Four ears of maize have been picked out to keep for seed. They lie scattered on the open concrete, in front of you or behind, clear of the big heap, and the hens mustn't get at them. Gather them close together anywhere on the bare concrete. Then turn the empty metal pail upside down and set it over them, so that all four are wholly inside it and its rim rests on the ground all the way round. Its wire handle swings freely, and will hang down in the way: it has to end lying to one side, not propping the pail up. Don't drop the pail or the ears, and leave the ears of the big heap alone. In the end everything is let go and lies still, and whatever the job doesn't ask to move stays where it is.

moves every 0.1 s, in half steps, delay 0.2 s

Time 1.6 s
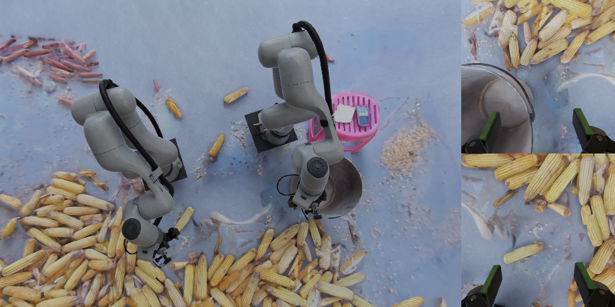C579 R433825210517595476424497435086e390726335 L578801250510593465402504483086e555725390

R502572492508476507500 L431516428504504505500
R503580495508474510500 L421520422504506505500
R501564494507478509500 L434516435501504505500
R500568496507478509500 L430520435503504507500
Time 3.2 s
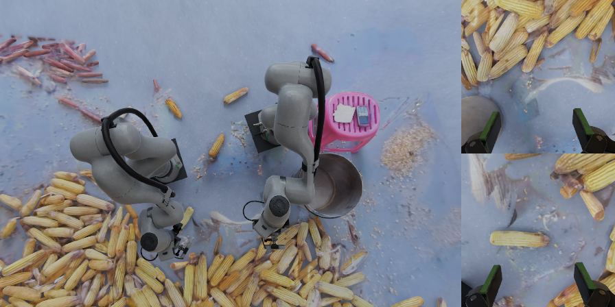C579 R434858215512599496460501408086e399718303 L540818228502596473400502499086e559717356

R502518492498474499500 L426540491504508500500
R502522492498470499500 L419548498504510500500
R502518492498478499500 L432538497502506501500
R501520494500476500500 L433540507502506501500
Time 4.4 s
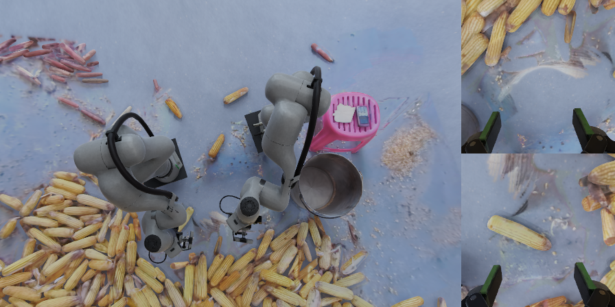C579 R435866219510599503494504400086e404718294 L516837238499598481401501513086e558718345

R500520493498474499500 L457542551500506500500
R499522495498472499500 L454548561503508499500
R500518493500478500500 L461538549
R499518495499476502500 L460540551500506500500
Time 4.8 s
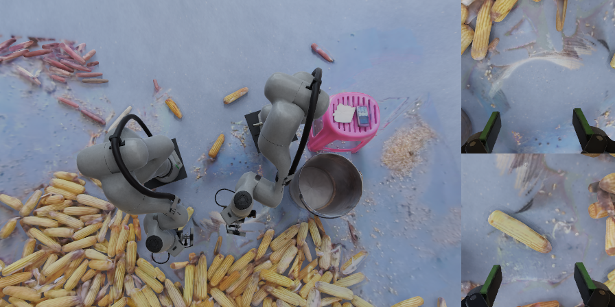C579 R435870220510599505508504400086e407718290 L509844247498599484402501517086e557718345

R499518495499474502500 L461540554500506500500
R500522496497470501500 L456546565502506501500
R500516493498478499500 L464538553
R499518495498476499500 L464538556502504501500
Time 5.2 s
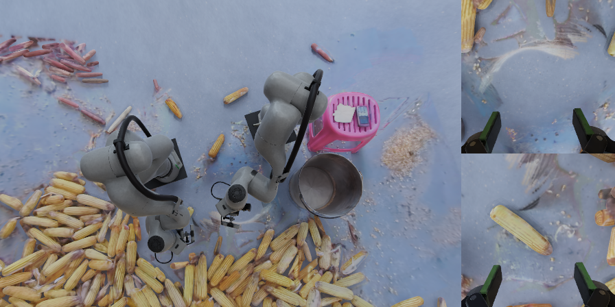C579 R435873222508599507520505402086e410718288 L504850255498599486402501521086e556718345

R498520496499474502500 L464540560500506500500
R498522496499470502500 L461544570502508501500
R499518495499476502500 L466536557
R499518495497476501500 L468536560501506503500
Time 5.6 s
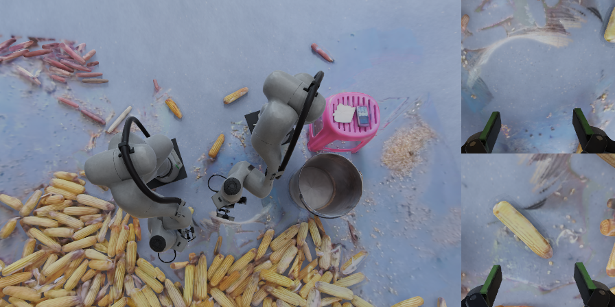C579 R435876223507599509532507405086e414719285 L500856265498599488403501525086e555719345

R499520495497474501500 L469536563501504503500
R499522497498472499500 L466542573502506501500
R500518496500476500500 L470534561
R502518497499476502500 L469534563500506500500
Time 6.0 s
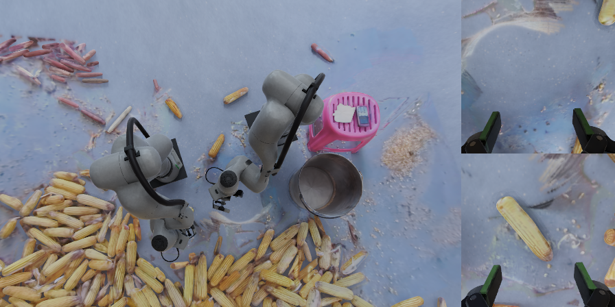C579 R434878224506599510542507409086e418720283 L497860273498599490404501528086e554719344

R502520497499474502500 L469536568502506501500
R503522499499470502500 L465540577502506501500
R502518497497476501500 L471532564
R501518498497476501500 L472532567502504501500
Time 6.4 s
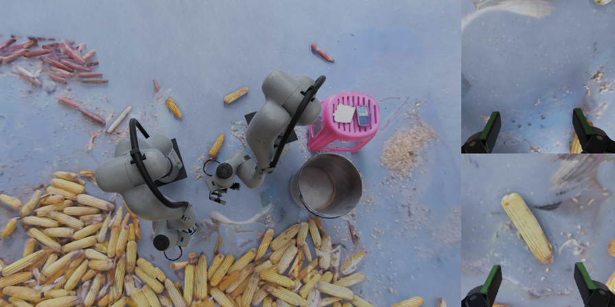C579 R434882226503599512554508416086e422721281 L493866284499600491405502532086e553719343

R501520498497474501500 L471534571503504502500
R500522500500470500500 L469538582503506502500
R498518499500476500500 L473530568502504504500
R497518498500476500500 L474532571503504502500
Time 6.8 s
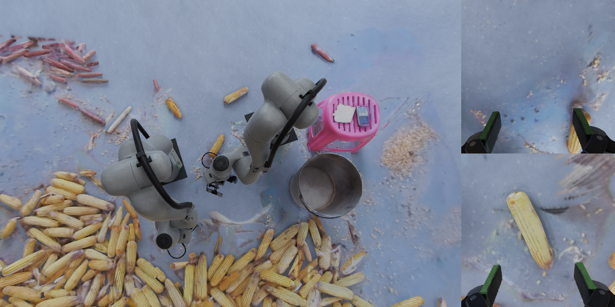C579 R435884228501599512563509422086e426722279 L490870293499600493406502534086e552720341

R495518497498476499500 L474532575503506502500
R497520498498472499500 L472536586503506502500
R497516498498478499500 L474530571502504504500
R497516498498480499500 L477530573503504502500
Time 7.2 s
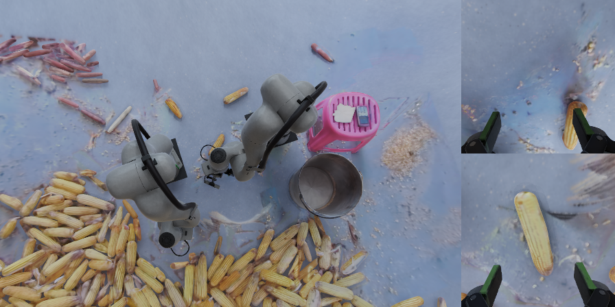C579 R435887230499599513572510431086e429723277 L488875303500600494407502538086e550721338

R497514498498480499500 L478532575505504503500
R498516499498478499500 L477534584505504503500
R498512496498484499500 L479528569505502503500
R498510496498488499500 L482528573505504503500
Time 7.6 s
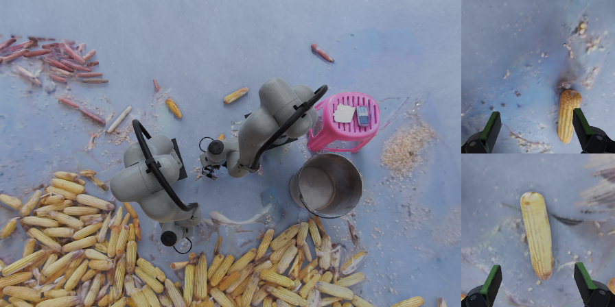C579 R434889231497599514578511439086e432724275 L485879314500600495409502541086e547722335

R499506495498490499500 L480530576503504502500
R500506493498490499500 L480532584503504502500
R500504493498492499500 L480526572
R499502490497494498500 L480524565505502503500
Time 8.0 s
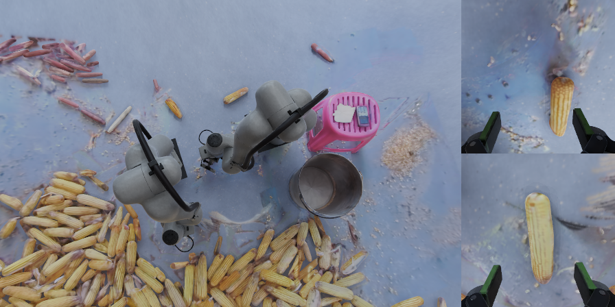C579 R434891232495599514582512444086e433725274 L484884327500600497410502544086e543724333

R499500490 L479522555503502502500
R500498488 L478520548503502502500
R499498490 L478518545503502502500
R499498490 L479516539
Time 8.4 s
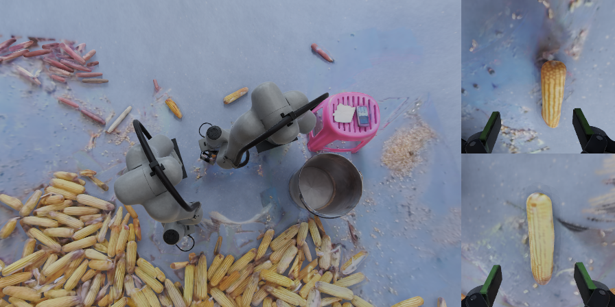C579 R434891232495599514583512445086e434726274 L483887335501600499411502546086e539726332

R500498493 L481512528
R501498494 L481510524502502504500
R502498497 L483508520
R504498498 L483508520
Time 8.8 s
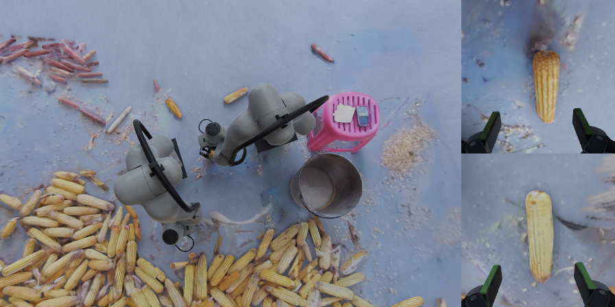C579 R434891231495599513583511445086e433726273 L483889339501600499412501547086e536727331

L482508522
L481508524503500502500e485512486
L481506519e488510486
L483504513
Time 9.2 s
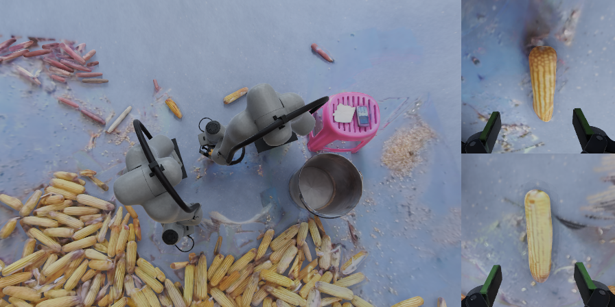C579 R434891231496599512583510445086e433726273 L482889341501600500412501548086e535728331

L486504508
L486502503
L487500502
L487500502
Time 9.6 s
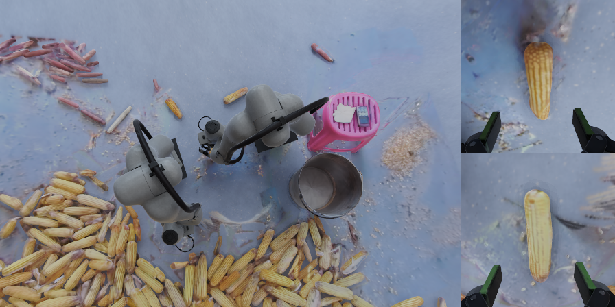C579 R434891231496599512583510445086e433726273 L482890343501600501412501548086e534729330

L490500501
L495500501
hold
hold
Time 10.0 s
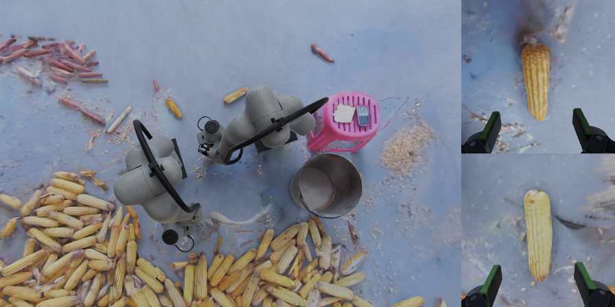C579 R434891231496599512583510445086e433726273 L480890343500600501412500547086e534729330

hold
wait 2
R501518503501500498490 L500518496498500499491
R501536503500500500490 L501538494498500499491
R498558503500498500492 L500560493500500500493
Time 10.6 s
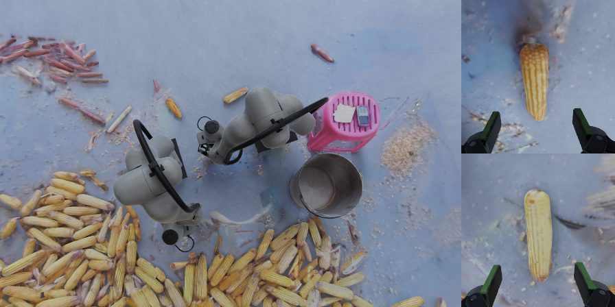C579 R435892232497599512583510445080e434727272 L480891343500600501412500547080e532731328

R490576501 L498574496
R486582501500496504500e512562395 L493576503
R486582501501496505500e501564393 L492574505
R487580502 L490568505
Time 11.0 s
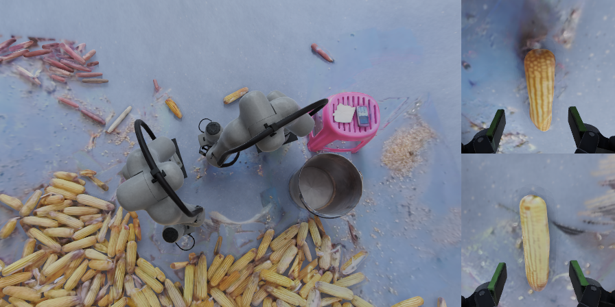C579 R435897232498599511583508445076e435730266 L481898341500600499412500548076e527735326

R492574502 L490562505
R496570502 L490556505
R500568504 L490552505
R500554504e488548439 L491536504
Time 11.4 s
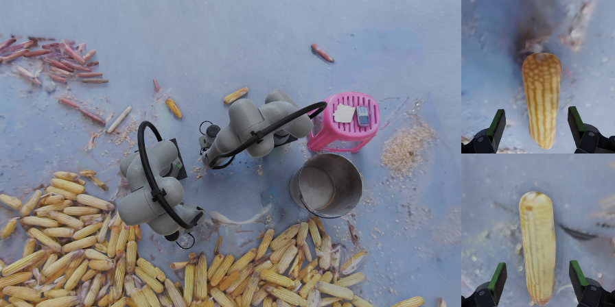C579 R433906233497599511582509444076e434737255 L481908341501600500412501547076e518743323

R501540503e489536456 L491522504
R501528503502498501492 L492510502502500501492
R502518504500500500492 L492502502501500503492
R504514505500500500494 L495498501501500503495
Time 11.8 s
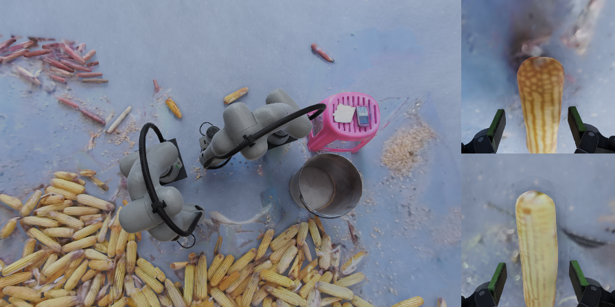C579 R433911233496599512583510446074e433741250 L481912341501600500412501547074e515747322

R504514505 L496498502
R501512505
R500510504
R499506502
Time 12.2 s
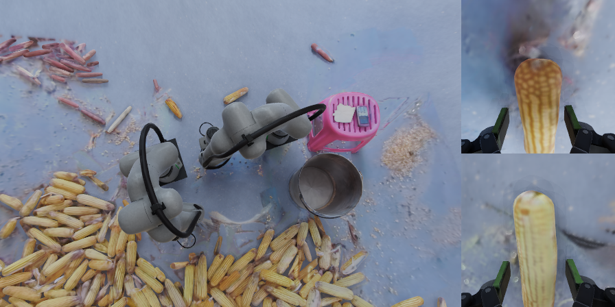C579 R434912233496599512583510446068e432742248 L480912342500600501412500547068e514747323

hold
hold
hold
R501498498500500500460 L501498498500500500460
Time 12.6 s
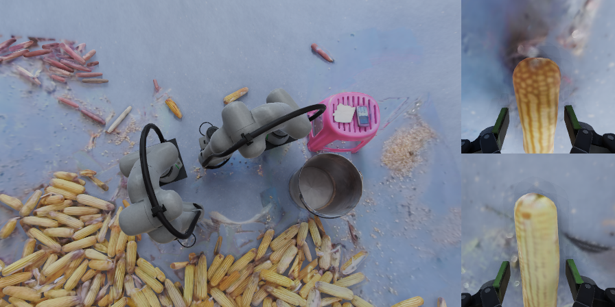C579 R433913233496599512583510446068e432743247 L480912342500600501412500547068e514747323

R502498501500500500460 L500498500500500500460
R502498501500500500460 L500498500500500500460
R501498503500500500460 L500498500500500500460
R499498502500500500460 L501498498500500500460
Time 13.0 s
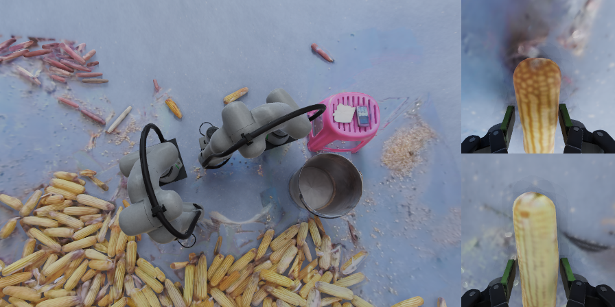C579 R434912233496599512583510446045e432743247 L480912342500600501412499547047e514747323

R499498502500500500460 L501498498500500500460
R499498502500500500460 L501498498500500500460
hold
hold
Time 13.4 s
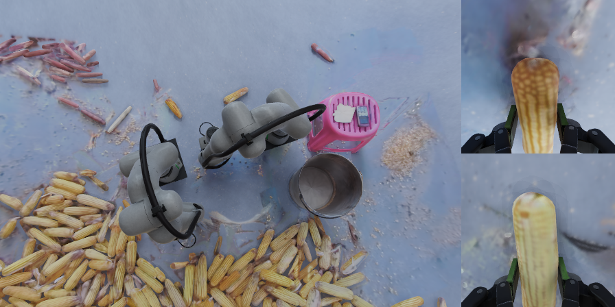C579 R434912233496599512583510446045e432743248 L480912342500600501412499547047e514747323

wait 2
R499484502 L501484498
R499470502 L500470500
R500442500 L502444501
R499418497 L503422502
R503402495 L509410501
R509392493 L515404495
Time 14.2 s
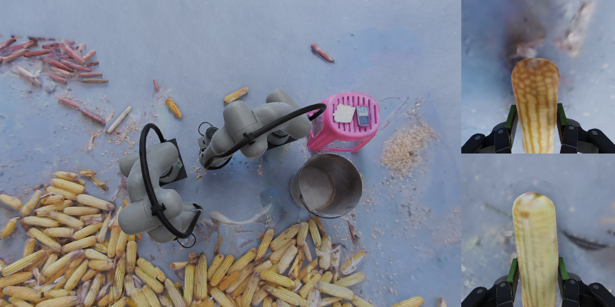C579 R433910232496599512583510446045e432739251 L478907342499600502411498546047e518743324

R513404498 L520418493495504497490
R513418501 L525432494493504496490
R510444506 L524456496494504494490
R507464509 L522476499496502495490
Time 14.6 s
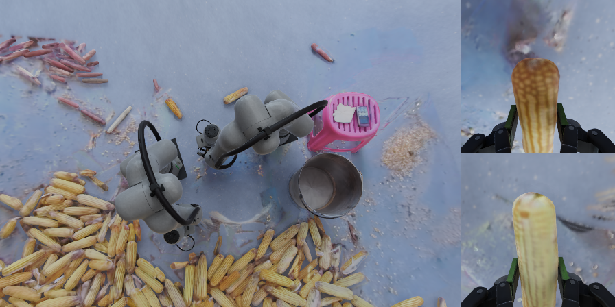C579 R433898230495599511583510446045e432731262 L478896342498600502411497546046e527735326

R504478509 L516488500
R502486508 L512496503
R503488507 L510498503
R504488505 L508498502
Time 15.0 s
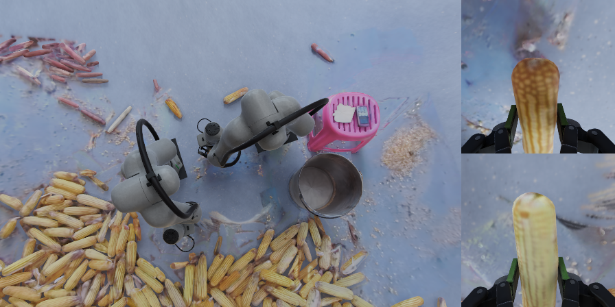C579 R434895230496599511583510446045e431728267 L479893341498600501411498546046e531731328

R505488503 L506498501
R504490500 L504498500
R502492501
hold
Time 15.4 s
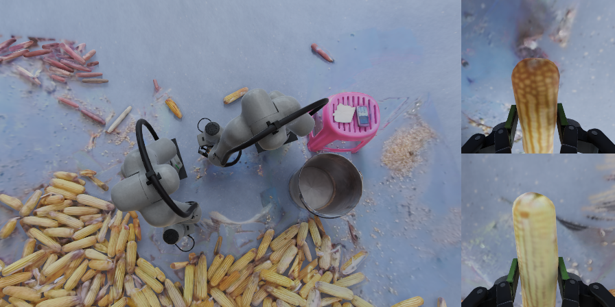C579 R434894231496599512583510446045e431727269 L480893342500600501412499547046e531731328

hold
hold
hold
hold
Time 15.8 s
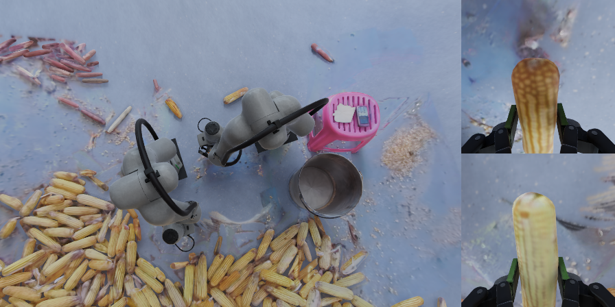C579 R434893231496599512583510446045e430726270 L480892342500600501412500547046e531731329

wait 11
R502502497500502500490 L508498479500504500490
R505502496500504500490 L516496458500508500490
R508500495500506500490 L527492432500512500490
R508498495500508500490 L535490414500516500490
R510498495500510500490 L539488407500516500490
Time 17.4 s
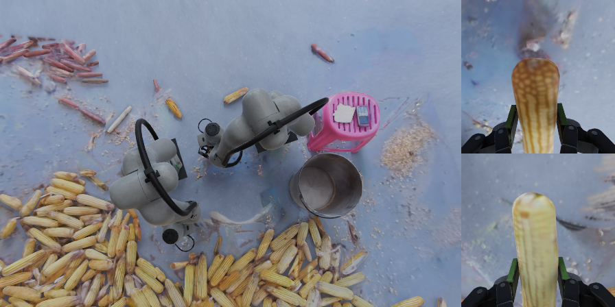C579 R434893231496599512583510444045e430726270 L482892336500600501414500551046e534731327

R512498496499510497490 L541486408500518500490
R515496495499512497490 L541484413500518500490
R516496496499512497490 L540484414499520502490
R516496496499512497490 L532488435499516502490
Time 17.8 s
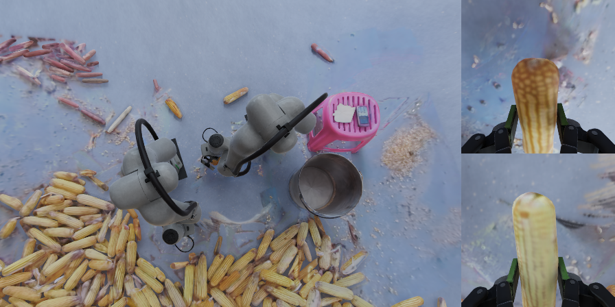C579 R435893230497599511580510441045e430726270 L488891322500600501418500558046e540730323

R518494497499512497490 L531488432500516500490
R521492496499514497490 L529490431500516500490
R521492496498516496490 L533490422500518500490
R521492496499514495490 L528492433500514500490
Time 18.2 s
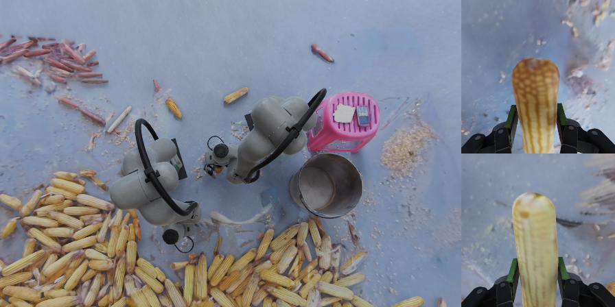C579 R435893230497599511578509438045e430726270 L492890312500600501422500563046e545729320

R523490497499514495490 L529492429500514500490
R524490496499516495490 L527492423500516500490
R524488496498516496490 L527492412499518502490
R521488496498514496490 L521494426499514502490
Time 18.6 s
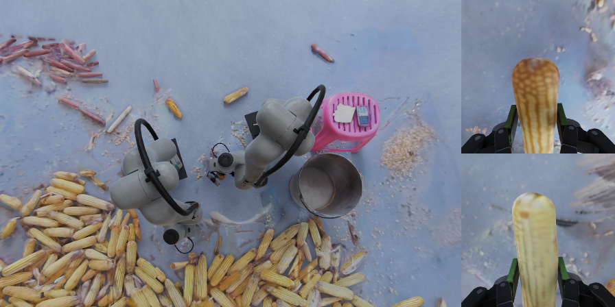C579 R437893229498599511574508433045e431726270 L498889301500600501428500569046e551729318

R521486496499514495490 L522496425500514500490
R524486496499516495490 L523498423500516500490
R525484497497518493490 L524500414500518500490
R524484498499514495490 L517502429502514501490
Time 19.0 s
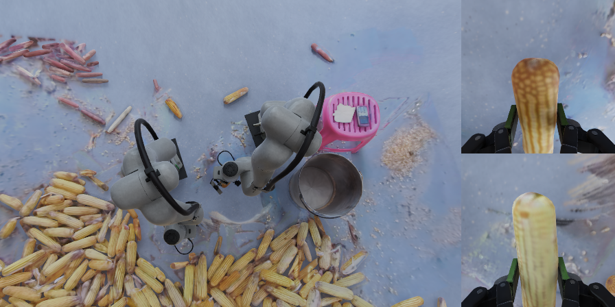C579 R438892229499599510570508429045e431726270 L502888291501600500432500574046e555729316

R524484498499514495490 L518506427503514502490
R524484498499516495490 L517510424504516500490
R525484497497516493490 L521512415504518500490
R524486498499514495490 L513512428505514503490
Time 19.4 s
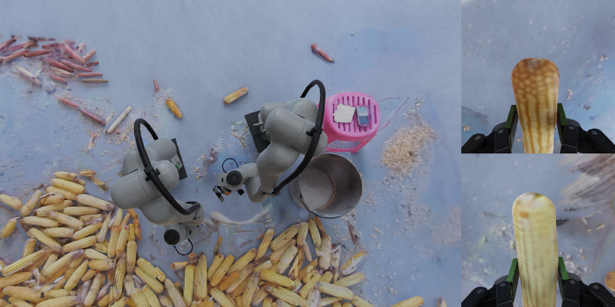C579 R440892228500600509565507424045e431726271 L508887278501600499439502579046e560729314

R524484498499514495490 L514514427505514503490
R524484498498516496490 L516514423505516503490
R527484498497518493490 L521514415505518503490
R524484498497514493490 L514514427505514503490
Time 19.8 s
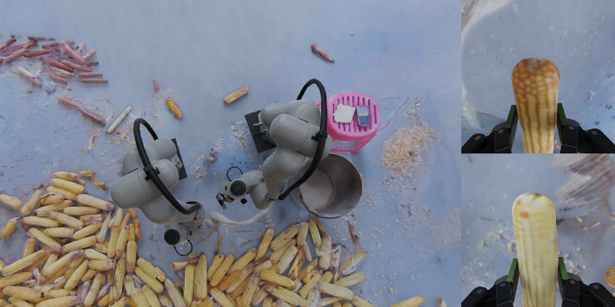C579 R441891228501600508560506421045e431726271 L512887267501600499445502584046e564731310

R523484497497514493490 L516514423505514503490
R522484495496514495490 L518516420505514503490
R524484496496516495490 L521516410503516502490
R524486496496514495490 L516516426503512502490e522534460
